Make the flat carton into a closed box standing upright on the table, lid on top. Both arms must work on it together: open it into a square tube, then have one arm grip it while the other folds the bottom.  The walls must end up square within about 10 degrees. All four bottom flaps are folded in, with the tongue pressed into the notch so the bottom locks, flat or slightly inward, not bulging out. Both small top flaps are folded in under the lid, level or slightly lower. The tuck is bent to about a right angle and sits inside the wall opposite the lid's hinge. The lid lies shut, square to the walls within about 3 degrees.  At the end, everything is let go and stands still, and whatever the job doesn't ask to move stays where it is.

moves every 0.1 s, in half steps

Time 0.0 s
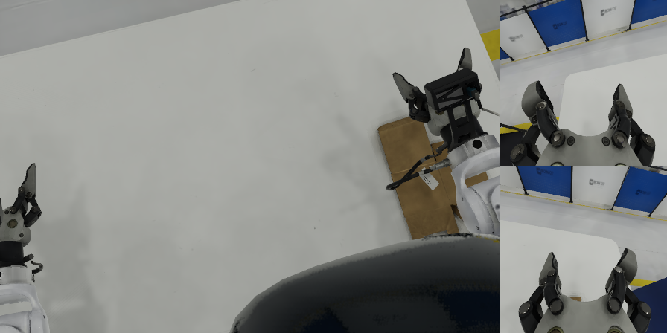C574 R572713358467511594593485534103e619695224 L409706309480508598597518518103e443692173

R506504491491498502500 L519502505487500493491
R511508482481496501500 L539504510475502485491
R516506479479496501500 L553494512472504480486
R514504479479496503500 L553494510472504480490
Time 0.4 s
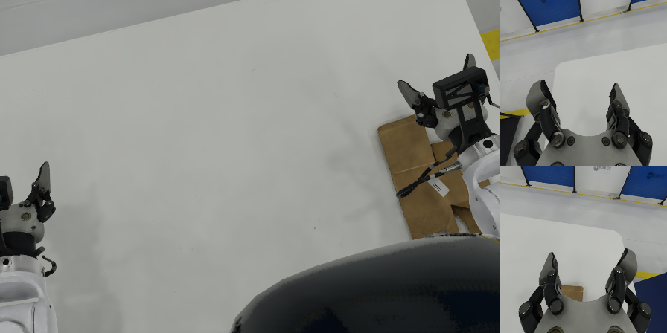C574 R574715355465523591592492538103e621693223 L416708311483529594598509515090e443693174

R516506479479496503500 L553494510474504483485
R515506481479496501500 L551496509474504483490
R515506481479498501500 L552496508474504481485
R514506479479496501500 L550496507474502481490
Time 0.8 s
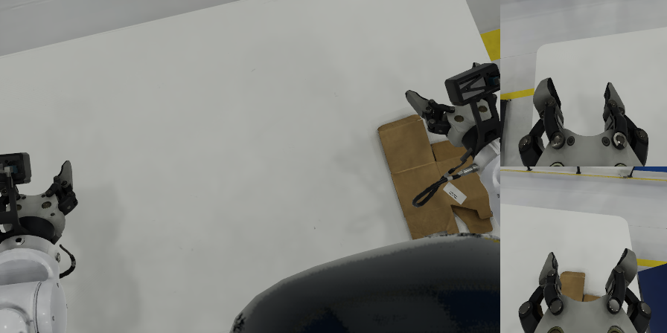C574 R577717350462537585591500541103e625691221 L426710311490551586599498512073e442694181

R514506479479496501500 L550496507474502483485
R518506480479496501500 L552496508475504483490
R515506481479496503500 L552498508476504481485
R515508481479498501500 L550500505474502481489
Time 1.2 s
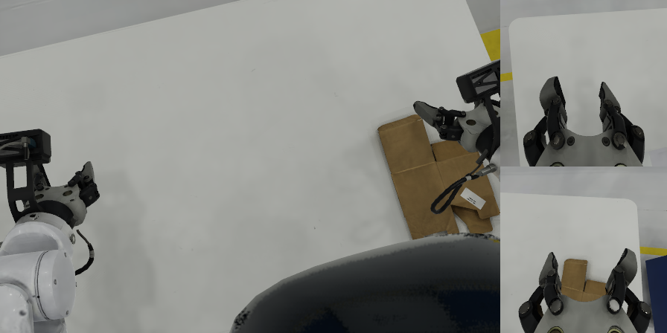C574 R580719346459549577590509543103e629688222 L437712311500569573598487512056e441695192

R515508481479496501500 L548502505472502480485
R516508479479496503500 L550502505472504480490
R517508482479496501500 L550502507474504483485e473484563
R515508481479496501500 L550502507474502483490e463476561
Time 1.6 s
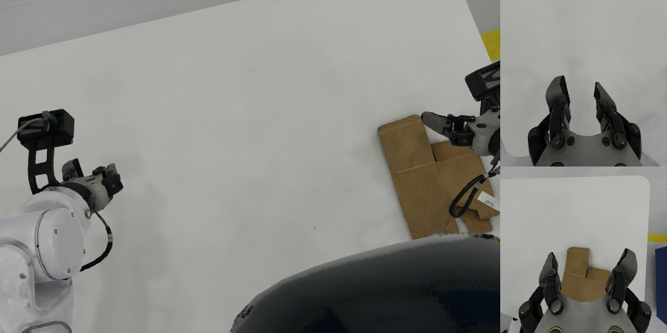C574 R582721341456561566588517543103e632686223 L448714310513582556596475515039e438693204

R515508481479496501500 L541504503471504484485
R517508484479498501500 L543504503472504482490
R517508484479498501500 L544504505474502483485
R517508484479496503500 L534504505473502487490
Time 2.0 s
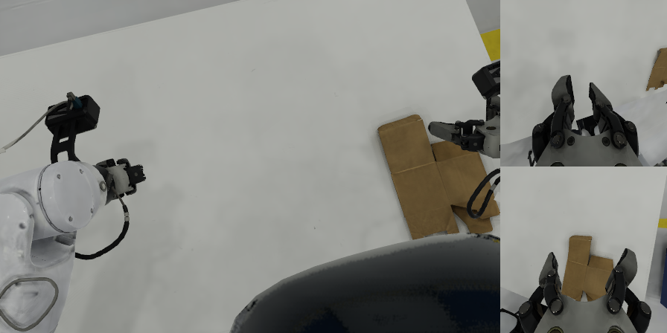C574 R585723337453570554587526542103e634684226 L459717310527589536592465519022e429686216

R517510484479496503500 L534504505471502486486e453438562
R519512484479498501500 L535504507471504486490e467442562
R517512484479498501500 L534504511473502487485
R515510483479496501500 L538502514473502485490
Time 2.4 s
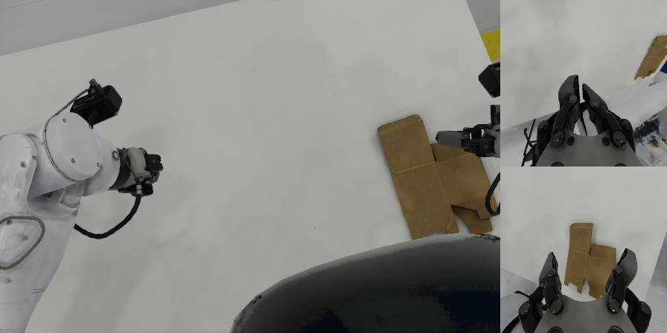C574 R588726333451577541585534540103e637682230 L467719310539591515587459526002e424676227

R514508487481496501500 L555506512487500486500
R513508491483498502500 L562508514500498492500
R511510490485498500500 L573514507503498490500e511502511
R509510488485498500500 L576516502503498490500e508500510
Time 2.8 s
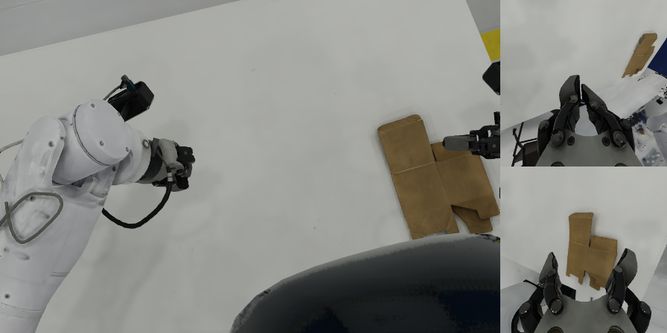C574 R590727330449580530584539537103e639680234 L480721312545588514583452529000e427676232

R507510487485498502500 L566516501503498495500
R509510490485498502500e523470521 L570514502504498493500
R509512490485498500500e529464522 L575516497503498490500
R512516487484498498500 L577518498503498490500
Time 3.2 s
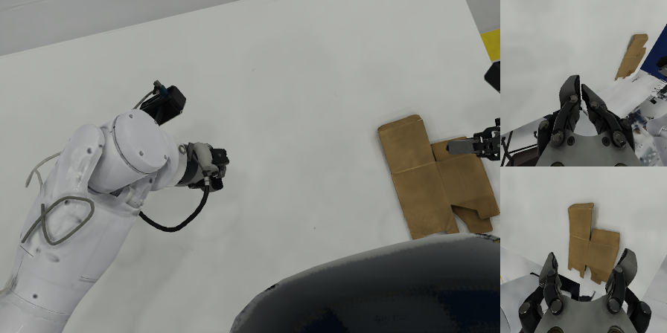C574 R591729328448583521583544534103e642675238 L494724313549585518580448530000e432679233

R508514486484496500500 L575518499503498490500e530518504
R509510490485496502500 L573518497503498490500e532518502
R509512490485498502500e519468524 L571520496502498492500
R509514490485498500500e524460525 L573518497502498492500
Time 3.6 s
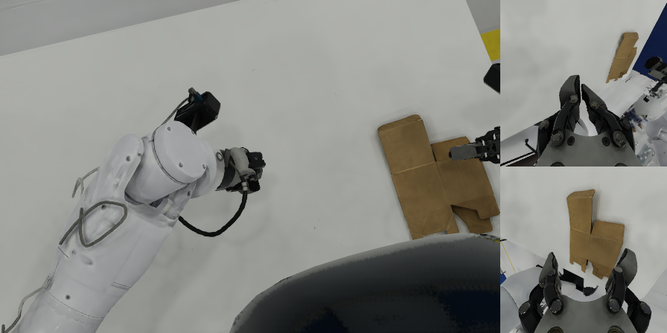C574 R593731325446583510581549530103e644672242 L508728313554581521576442530000e439683233

R511516489484498498500 L574518495502498492500
R509516490484498500500 L574520495503498490500
R508514492485498502500 L574522495503498490500
R506514493485498502500e509474529 L574522495503498490500
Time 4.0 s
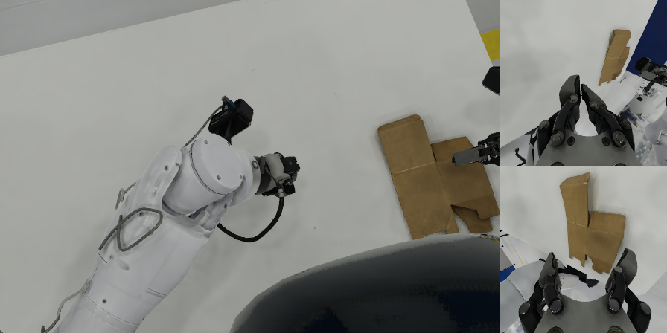C574 R594734323445583500580554526103e645670246 L522731313558578525572437530000e448688232

R506516493485498500500e510470534 L576520495503498490500
R510518492486496498500 L572520494500496492500e561524487
R504518493485496502500 L574522495500496492500e564522486
R501516498485498502500 L578520494503498488500
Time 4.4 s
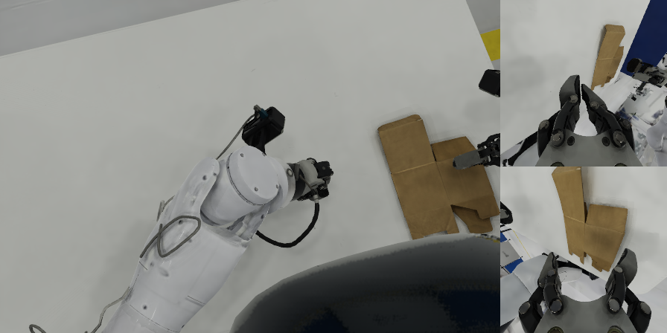C574 R595738321444582490580556522103e644667252 L536736313562574528567432530000e459692230

R500516500485498500500e493488535 L574520495503498490500
R501510502492498500500e505474528 L569524496503496490500
R508506502 L571524496503498490500
R502502499 L566524493500498492500
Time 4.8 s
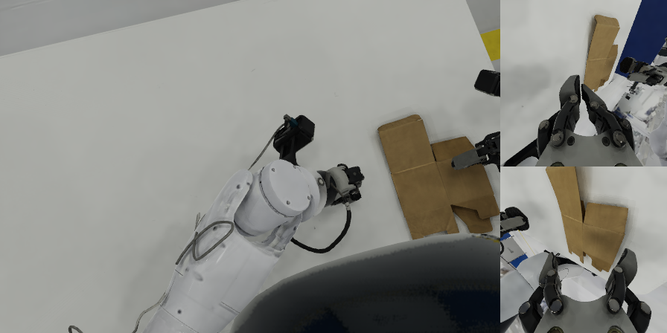C574 R595739321444582485579558519103e644665257 L549740313566569531562427530000e468694228

L545514495
Re509478506 L536514497501500496500
Re511476507 L533516500503498497500
L532516498501498496500
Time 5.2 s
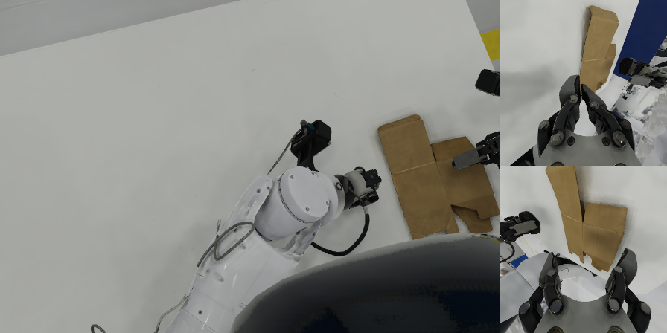C574 R596739321444582485579558519103e645662257 L556743313567566533559425530000e474694228

L528512497
L521510497501500498500
L519508499
Re507482506 L515508498501500498500
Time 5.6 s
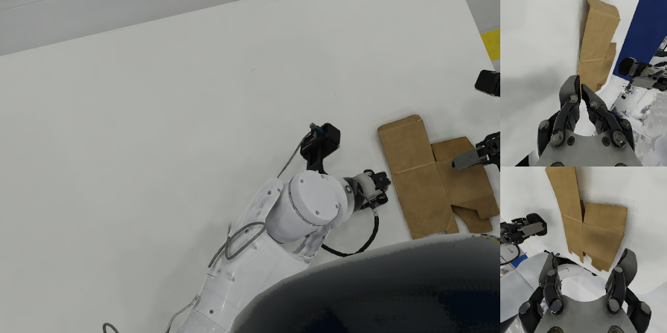C574 R595739321444582485579558519103e645662258 L560745313568565533558424530000e477693228

Re506478508 L515506500
L515508500501498498500
L515506500
L509504498e497498505
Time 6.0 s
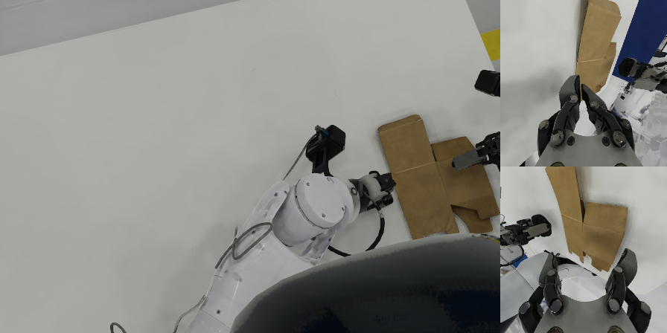C574 R595739321444582485579558519103e646660259 L563747313569564534557424530000e479693228

Le492498506
hold
hold
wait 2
R498506499 L504504501
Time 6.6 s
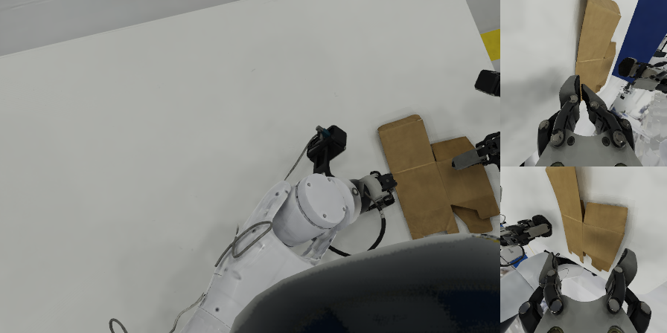C574 R595739321444582485579558520103e646660259 L563747313568565534557424530000e478693229

R496510499 L506508502
R496514499 L512506501
R496516499 L512506503
R496516501 L512506503
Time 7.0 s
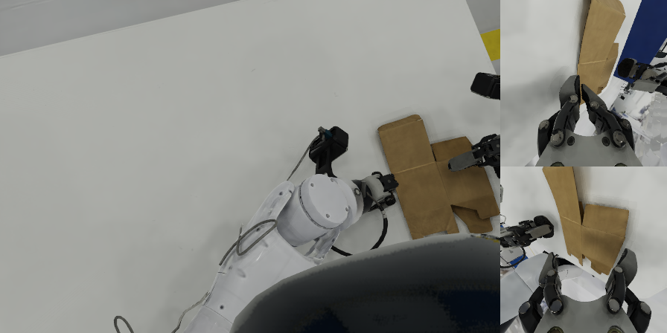C574 R594742321444582485579558520103e645661259 L564749313568565534557424530000e480692229

R496514499 L512506503
R498514499e498496508 L510508501
R500516500e498494508 L506510500e493496511
R504518499 L502512501e491496512
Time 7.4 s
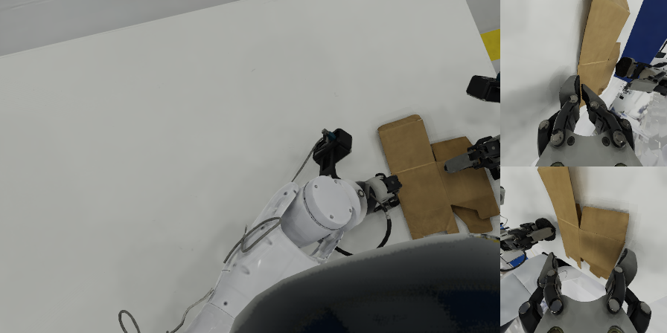C574 R594745321444582485579558520103e644661260 L566751313569564534557423531000e480691231

R502512499 L495512503
R500510500 L498508501
R500510500 L502506501
R500510500 L502508501
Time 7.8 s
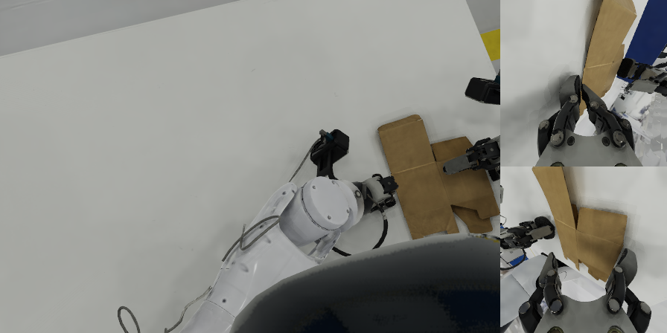C574 R594747321444582485579558520103e644662260 L565753314568565534557424530000e480691232

R500510500 L504506501
R500510500 L504506501
R500510500 L502506501
R500500500 L500500500
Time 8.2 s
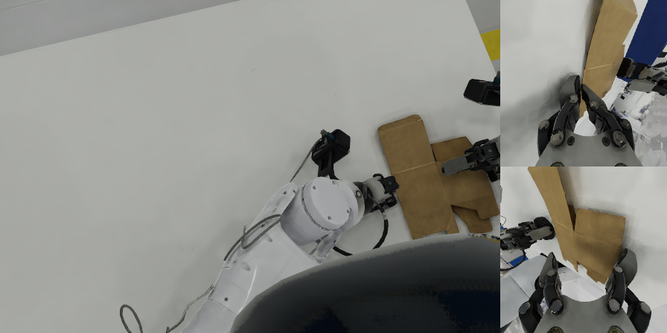C574 R594748321444582485579558520103e643663261 L566754314569564534557423530000e481691232

R500500500 L500500500
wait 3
R496502499
R492502498
R488500497
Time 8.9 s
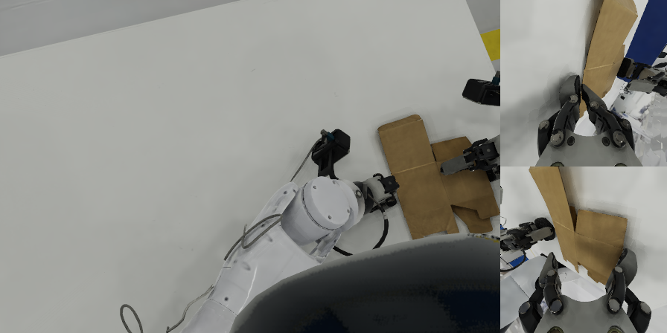C574 R593748322444582485579558519103e643663261 L566754314569564534557424530000e481691232

R487500494
R489502495
R489502493
R489502495
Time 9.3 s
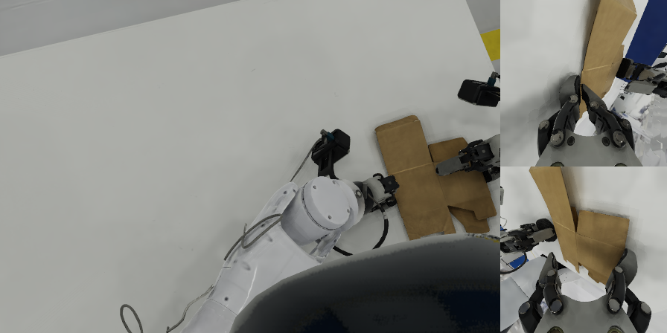C574 R592748321445582485580557519104e643663260 L566754314569564534557424530000e481691232

R485500494
R483500493
R500500500500500500500
R500500500
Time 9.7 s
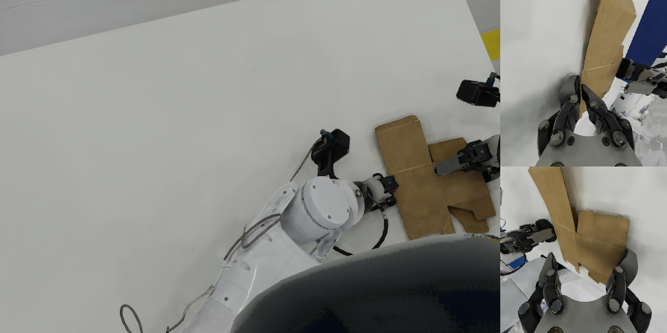C574 R591748321445583486580556519105e643663260 L566754314568564534557424530000e481691232

hold
hold
R492498498
R488496497
R486484496
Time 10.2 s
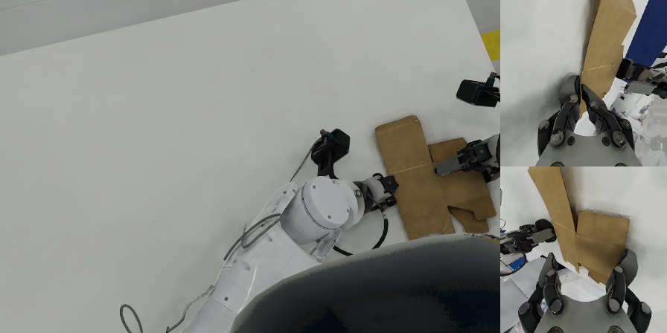C574 R591748321446583486581556519104e643663260 L566754314568564534557424530000e481691232

R484474498
R480468497501496502500
R478466496502494501500
R470464494501494496500
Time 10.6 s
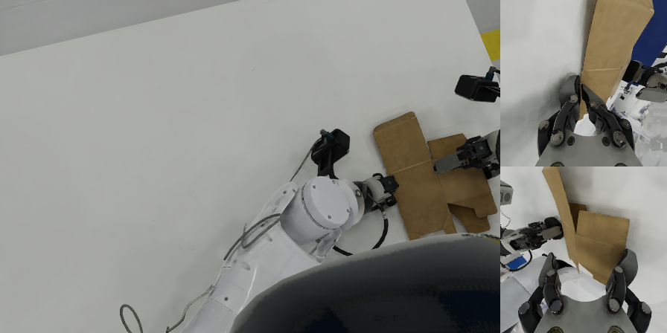C574 R589742321448584485582554520104e645660260 L566754314568564534557424530000e481691232

R466464495502494492500
R461468492505492489500
R459474489505492489500
R461480490504494491500
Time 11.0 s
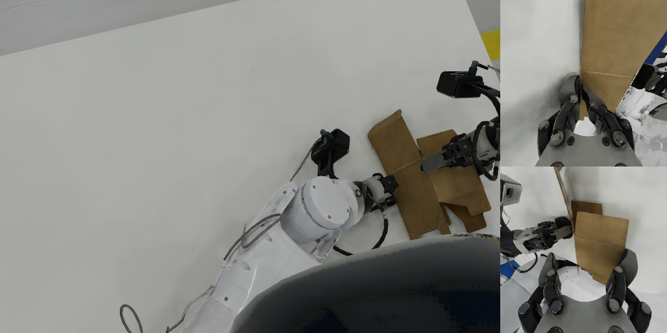C574 R583736320456589486585546525104e645658261 L565754314568564534557424530000e481691232

R469486492502496492500
R473490491502496494500e497492512
R481494493e499490510
R486498492501498496500
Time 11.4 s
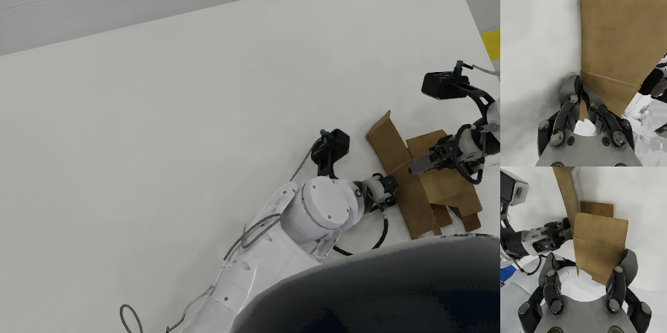C574 R578734319460590487586543527104e645658263 L565754314568564534557424530000e481691232

R487500494
R483498493501498496500
R485498494501496496500
R487498494
